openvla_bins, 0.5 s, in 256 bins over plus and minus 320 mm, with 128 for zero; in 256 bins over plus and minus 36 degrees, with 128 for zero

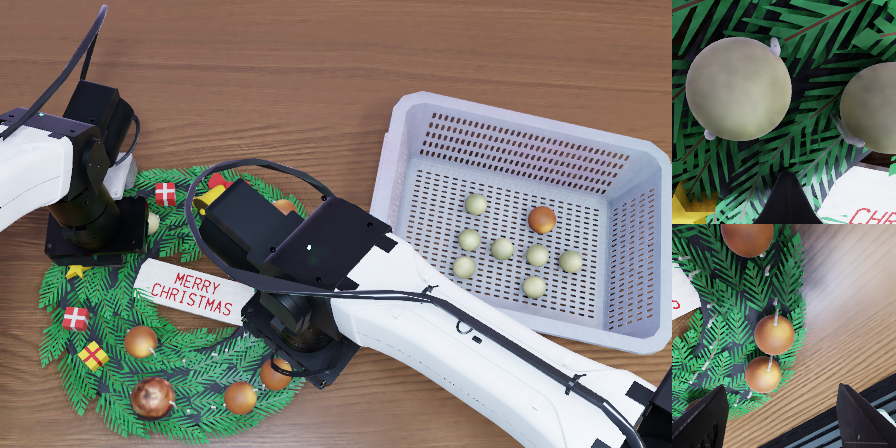R -36 119 706, -11 39 92, 78 60 -16, 50. L -255 40 835, -1 44 90, 100 -5 3, 0. Camera 833, 11 -40 -91

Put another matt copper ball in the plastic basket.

109 143 138 125 129 133 132 128 128 128 128 128 128 0
